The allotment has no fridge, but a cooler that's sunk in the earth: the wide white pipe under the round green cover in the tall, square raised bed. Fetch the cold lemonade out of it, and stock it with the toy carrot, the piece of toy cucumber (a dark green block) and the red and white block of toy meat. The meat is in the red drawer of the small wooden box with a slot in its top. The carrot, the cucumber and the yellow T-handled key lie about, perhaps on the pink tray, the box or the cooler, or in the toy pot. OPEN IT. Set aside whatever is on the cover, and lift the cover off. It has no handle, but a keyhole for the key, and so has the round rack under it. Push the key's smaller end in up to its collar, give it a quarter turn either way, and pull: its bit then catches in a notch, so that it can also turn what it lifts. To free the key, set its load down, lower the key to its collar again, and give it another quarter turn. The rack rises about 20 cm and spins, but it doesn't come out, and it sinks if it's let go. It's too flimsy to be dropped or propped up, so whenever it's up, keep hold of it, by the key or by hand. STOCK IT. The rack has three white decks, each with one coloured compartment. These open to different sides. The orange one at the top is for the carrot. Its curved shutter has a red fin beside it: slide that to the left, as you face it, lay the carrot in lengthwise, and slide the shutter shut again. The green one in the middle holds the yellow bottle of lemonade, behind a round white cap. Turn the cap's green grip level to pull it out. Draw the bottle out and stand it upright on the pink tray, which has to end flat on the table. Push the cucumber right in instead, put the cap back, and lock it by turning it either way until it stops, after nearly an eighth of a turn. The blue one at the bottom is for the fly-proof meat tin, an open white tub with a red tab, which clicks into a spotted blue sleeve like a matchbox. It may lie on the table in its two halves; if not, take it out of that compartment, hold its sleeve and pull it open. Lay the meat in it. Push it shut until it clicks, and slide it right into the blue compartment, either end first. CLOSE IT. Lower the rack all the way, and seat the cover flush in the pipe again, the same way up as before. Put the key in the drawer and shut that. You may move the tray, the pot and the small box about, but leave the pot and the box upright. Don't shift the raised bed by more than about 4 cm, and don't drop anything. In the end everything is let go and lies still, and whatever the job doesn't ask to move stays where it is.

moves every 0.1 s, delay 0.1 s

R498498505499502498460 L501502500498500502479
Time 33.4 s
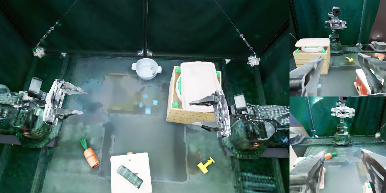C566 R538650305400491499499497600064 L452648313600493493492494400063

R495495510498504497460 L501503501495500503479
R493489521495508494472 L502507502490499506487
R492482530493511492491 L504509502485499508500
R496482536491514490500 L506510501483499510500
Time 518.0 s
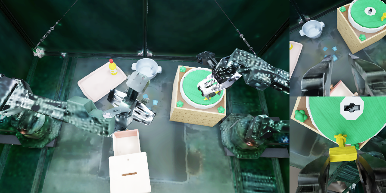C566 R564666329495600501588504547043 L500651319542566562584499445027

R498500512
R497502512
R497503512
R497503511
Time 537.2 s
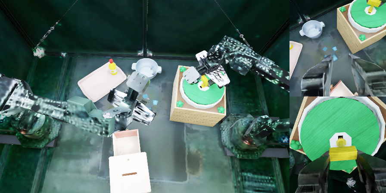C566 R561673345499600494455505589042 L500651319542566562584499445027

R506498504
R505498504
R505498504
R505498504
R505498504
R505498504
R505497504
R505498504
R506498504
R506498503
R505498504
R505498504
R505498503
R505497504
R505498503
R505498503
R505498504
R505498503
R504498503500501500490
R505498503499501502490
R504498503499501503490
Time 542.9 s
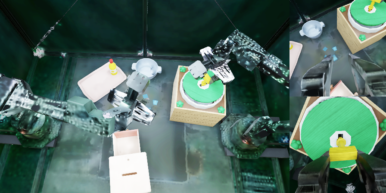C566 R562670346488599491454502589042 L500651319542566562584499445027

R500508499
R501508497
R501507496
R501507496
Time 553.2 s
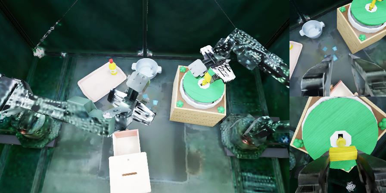C566 R562667346489599491455503589042 L500651319542566562584499445027

R500504499
R500505500
R500505500
R500504499
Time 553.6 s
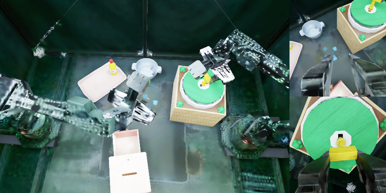C566 R562669346489599491455503589042 L500651319542566562584499445027

R500504499
R500504499
R500504500
R500505499
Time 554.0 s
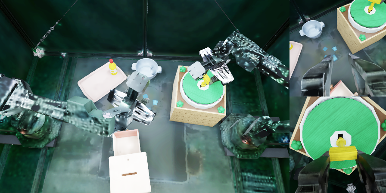C566 R562671346489599491455503589042 L500651319542566562584499445027

R500505500
R500505499
R500504499
R500503500
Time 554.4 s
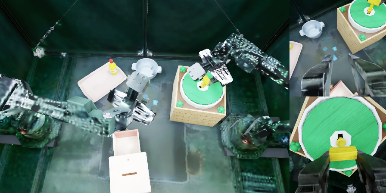C566 R562672346489599491455503589042 L500651319542566562584499445027

hold
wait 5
R500501499
R499502499
R500503499
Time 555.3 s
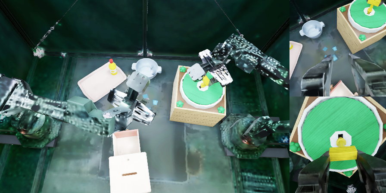C566 R562673346489599491455503589042 L500651319542566562584499445027

R500503500
R500503500
R500502500
R499502500
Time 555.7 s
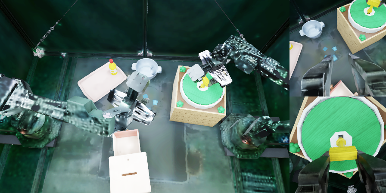C566 R562674346489599491455503589042 L500651319542566562584499445027

hold
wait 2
R500500500500503500490
R500500500500506500490
R500500500500511500490
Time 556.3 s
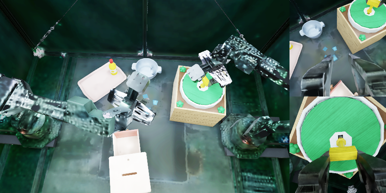C566 R562674346489599491456503590042 L500651319542566562584499445027

R501500500500516499490
R500501499500519499490
R500500499500520500490
R500500499501520500490
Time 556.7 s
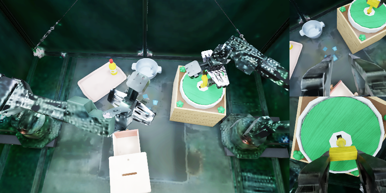C566 R562674346488599494476503597042 L500651319542566562584499445027

R500500499501521500490
R500501499500521500490
R500501499500521499490
R500500499500520499490
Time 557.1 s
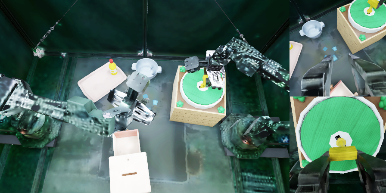C566 R562674346487599497503503600042 L500651319542566562584499445027

R500501499501520499490
R500501499501520500490
R500501498500520500490
R499500499500521500490
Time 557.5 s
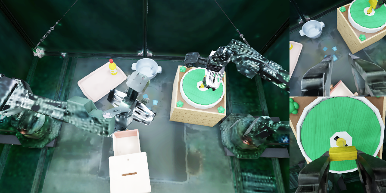C566 R562674346487599501530503595042 L500651319542566562584499445027

R500501499500521499490
R499500499501520500490
R500500499501520500490
R500500498501520499490
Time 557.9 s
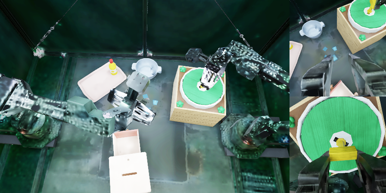C566 R562674345488599504554503584042 L500651319542566562584499445027

R499500499500520499490
R499500499500520499490
R499500500501521500490
R499500499500520500490
